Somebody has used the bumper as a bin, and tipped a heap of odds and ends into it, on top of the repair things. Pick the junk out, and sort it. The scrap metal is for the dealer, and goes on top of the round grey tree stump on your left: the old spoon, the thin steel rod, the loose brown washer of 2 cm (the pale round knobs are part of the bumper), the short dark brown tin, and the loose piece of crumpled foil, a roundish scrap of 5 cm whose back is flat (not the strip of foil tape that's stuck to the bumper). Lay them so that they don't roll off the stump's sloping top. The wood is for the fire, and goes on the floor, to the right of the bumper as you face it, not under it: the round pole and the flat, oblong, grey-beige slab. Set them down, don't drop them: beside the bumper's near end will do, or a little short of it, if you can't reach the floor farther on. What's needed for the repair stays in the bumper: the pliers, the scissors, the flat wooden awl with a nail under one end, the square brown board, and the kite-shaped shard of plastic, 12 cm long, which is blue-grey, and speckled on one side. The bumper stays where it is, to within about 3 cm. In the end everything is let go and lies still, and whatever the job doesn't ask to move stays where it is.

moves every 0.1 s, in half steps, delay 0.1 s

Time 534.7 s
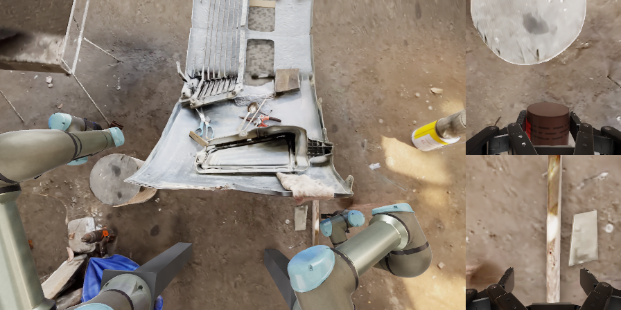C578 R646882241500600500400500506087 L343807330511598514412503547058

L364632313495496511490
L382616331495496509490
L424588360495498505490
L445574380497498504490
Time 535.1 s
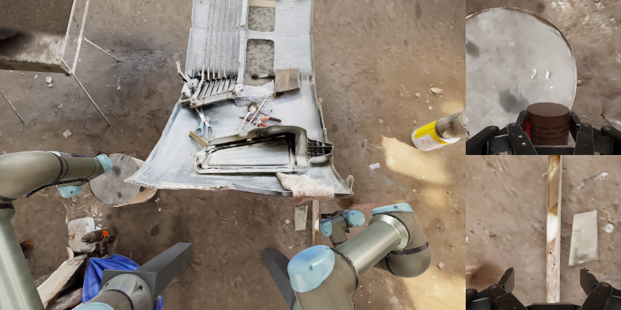C578 R646882241500600500400500506087 L325824305506599512411500545058

L446574376495498505490
L479534446
L494510487
L500504498
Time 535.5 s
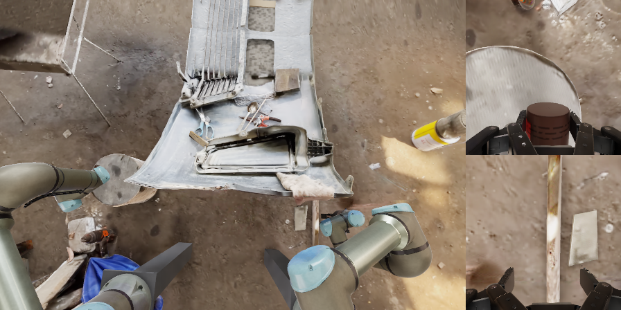C578 R646882241500600500400500506087 L318833290504599510410499545058

L502504498
L501504496
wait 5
L500510502
L500522504
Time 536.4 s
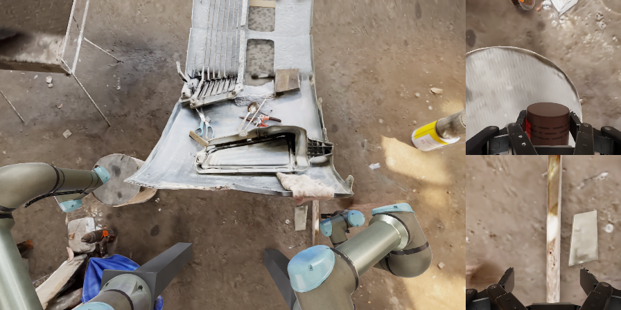C578 R646882241500600500400500506087 L318834289504599510410499545058

L500520504
L502512502
L502504500
L502504502
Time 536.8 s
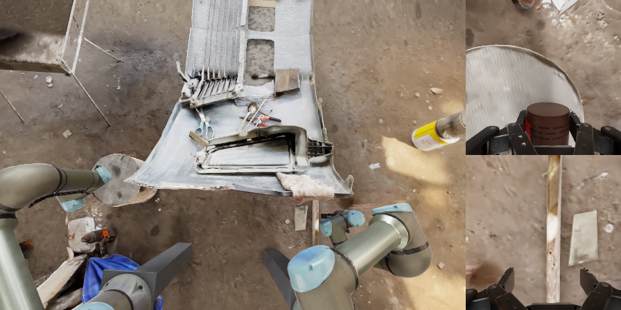C578 R646882241500600500400500506087 L318837290504599510410499545058

L500502502500500500516
L500500502500500500516
L502500500500500500516
L502500500500500500510
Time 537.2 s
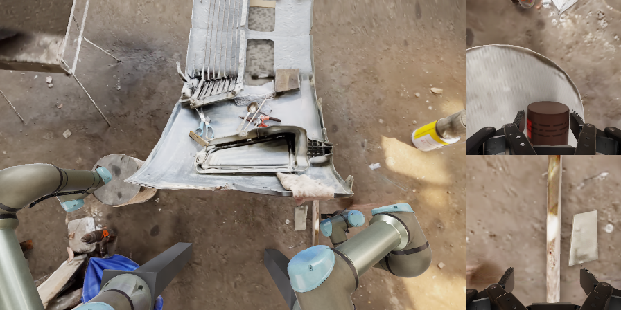C578 R646882241500600500400500506087 L318837290504599510410499545074

hold
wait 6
L500480500
L500460498
L498430500
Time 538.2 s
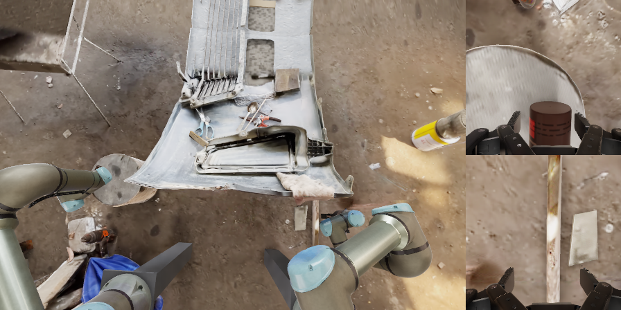C578 R646882241500600500400500506087 L319834289504599509410499545074

L496416500
L518402518502500498495
L538400534501500496495
L565406554501500494489
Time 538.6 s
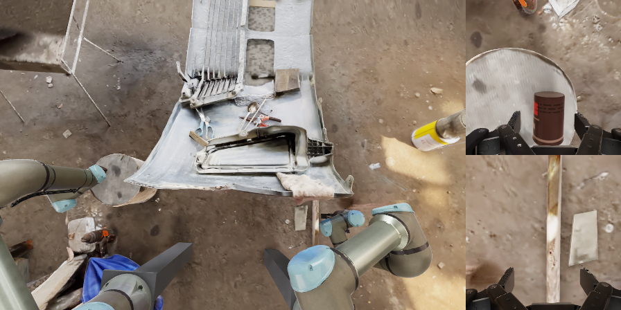C578 R646882241500600500400500506087 L322818292505599510410500545069

L574418561499502494494
L581424569499502494488
L581426569501502494493
L581424567501502494487
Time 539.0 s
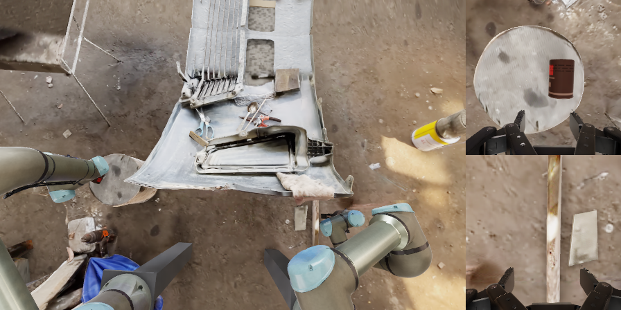C578 R646882241500600500400500506087 L336804303509599509411504545056

L583424566501502494493
L581424567499502494487
L581424567501502494493
L581426567499502494487
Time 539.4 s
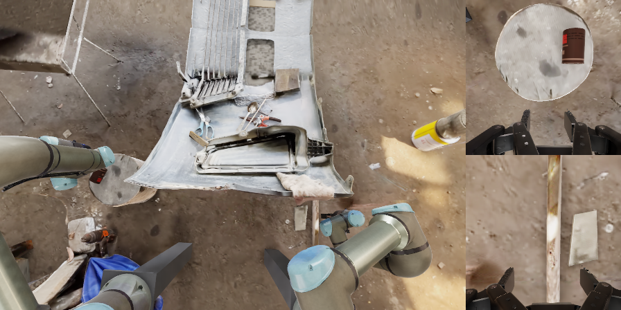C578 R646882241500600500400500506087 L351791315513599509412507547043

L583424566501502494493
L585424564499502494487
L584424560501502494493
L588424558499502494487
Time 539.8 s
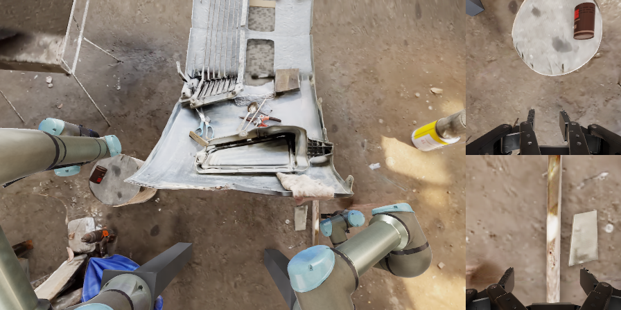C578 R646882241500600500400500506087 L366777326517598509413511548030

L588424556501500494493
L591424553499500494488
L591424549501502494494
L594422547499502494495
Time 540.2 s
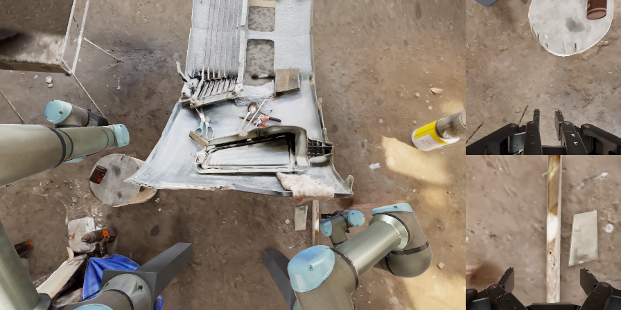C578 R646882241500600500400500506087 L382764336520598508413514548018

L594422545501502494500
L598424540499502494500
L597424538501502494500
L599424532501502494500
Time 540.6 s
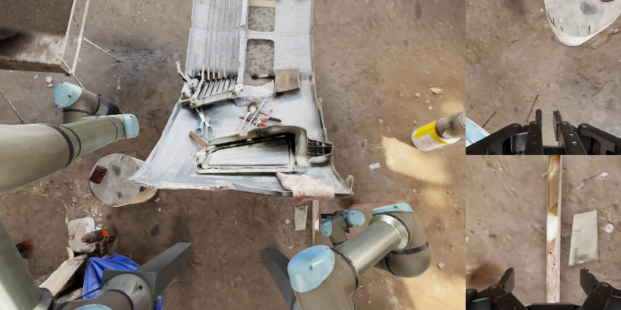C578 R646882241500600500400500506087 L400750343524597508415517549017

L599422532501502494500
L600424528499502494500
L602424528499502494500
L602422528501500494500
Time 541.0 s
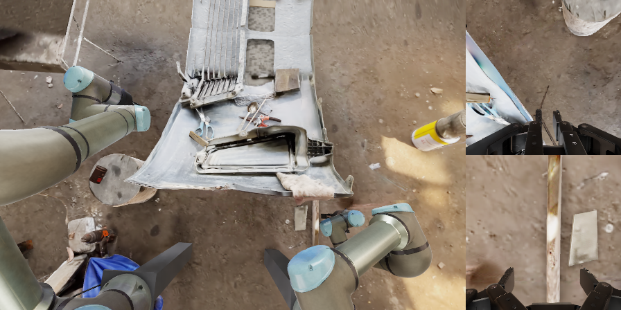C578 R646882241500600500400500506087 L418737348528596507416520550017

L604422525501502494500
L602422526501502494500
L604422525501502494500
L594428525501500494500
